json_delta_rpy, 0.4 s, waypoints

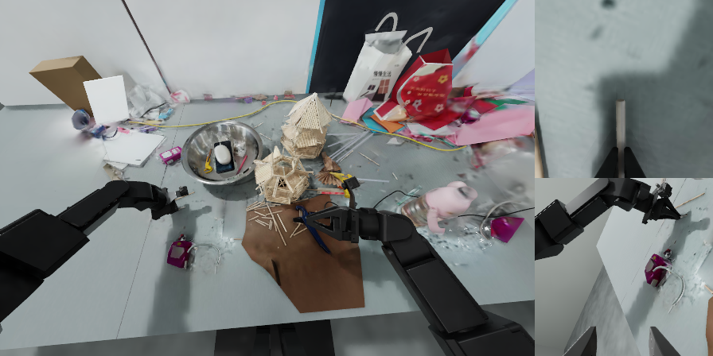R 329 -78 246, 11 98 -17, 44 -20 -88, 30. L 437 395 13, 6 -12 -99, -90 -43 -1, 3. Base. Camera 217 25 650, 49 1 -87, 0 -100 -1

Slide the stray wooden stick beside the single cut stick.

{"right": {"position": {"x": -0.3, "y": 0.8, "z": 0.8}, "rotation": {"roll": 0.5, "pitch": -0.8, "yaw": -0.3}}, "left": {"position": {"x": 12.0, "y": -2.0, "z": 8.0}, "rotation": {"roll": 0.1, "pitch": 0.2, "yaw": 0.1}, "grip": 0.00}}
